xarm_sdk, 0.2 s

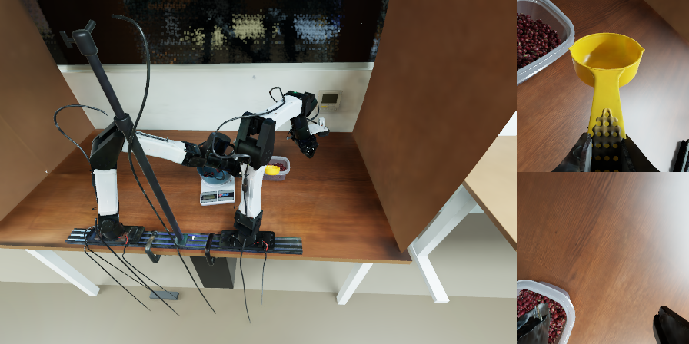R 312 -471 214, 11 -30 -95, -93 -37 1, 60. L 222 -253 175, 25 -80 -55, -74 -52 42, 18. Camera -454 -335 817, 72 6 -69, 6 -100 -2
right.set_servo_cartesian([312.4, -470.6, 213.9, 179.4, -18.8, -68.1])
right.set_gripper_position(534)
left.set_servo_cartesian([221.6, -253.0, 175.1, 142.8, -46.0, -26.2])
left.set_gripper_position(164)

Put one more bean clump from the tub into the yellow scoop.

right.set_servo_cartesian([312.5, -470.5, 213.8, 179.3, -18.7, -68.1])
right.set_gripper_position(538)
left.set_servo_cartesian([209.5, -289.5, 158.0, 156.8, -54.8, -44.1])
left.set_gripper_position(26)
